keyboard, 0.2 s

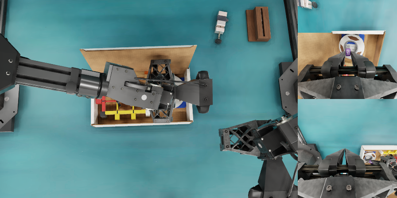R 218 624 37, 0 100 1, -100 0 -3, 0. L 44 703 178, 20 93 31, 4 31 -95, 14. Camera 766, 0 98 21, 100 0 0

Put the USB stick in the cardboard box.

L> f8 x14
